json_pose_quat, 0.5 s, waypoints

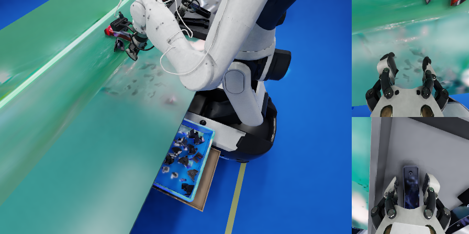R 404 -274 26, 40 13 -91, 31 -95 0, 67. L 409 220 120, 41 -7 -91, -16 -99 0, 68. Camera -1 728 643, 15 -44 -88, -91 -40 4
{"right": {"position": [0.404, -0.274, 0.026], "rotation": [0.035, -0.964, -0.151, -0.214], "gripper": 0.067}, "left": {"position": [0.409, 0.220, 0.120], "rotation": [0.020, 0.974, -0.080, 0.212], "gripper": 0.068}}

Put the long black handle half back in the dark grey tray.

{"right": {"position": [0.396, -0.274, 0.103], "rotation": [0.035, -0.964, -0.151, -0.215], "gripper": 0.068}, "left": {"rotation": [0.019, 0.974, -0.080, 0.212]}}
